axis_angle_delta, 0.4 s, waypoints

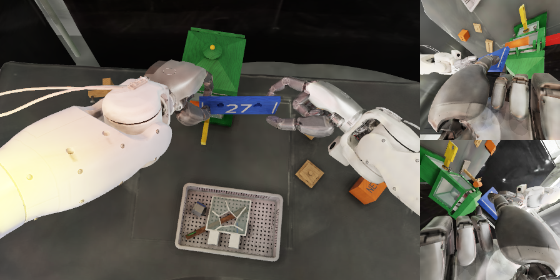R 524 -105 253, 1 87 -49, -100 1 0, 32, tips -49 -73 199, -47 -115 199, -25 -77 96, -5 -80 91, 13 -87 82. L 522 21 281, 3 -34 -94, 100 5 1, 8, tips -40 86 191, -40 102 191, -25 77 98, -4 79 93, 14 85 83. Camera 237 13 950, 30 0 -95, 1 -100 0

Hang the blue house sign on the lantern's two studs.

right position: 0.0 0.6 0.0; gripper: 0.0; thumb: 0.6 -1.1 -0.5; index: 0.5 1.5 -0.6; ring: 0.0 0.0 0.0
left position: 0.0 -0.1 0.0; rotation: 0.38 -0.38 -0.84 0.1; gripper: 0.0; thumb: 0.0 -0.1 0.0; index: 0.0 0.0 0.0; middle: 0.0 0.0 0.0; ring: 0.0 0.0 0.0
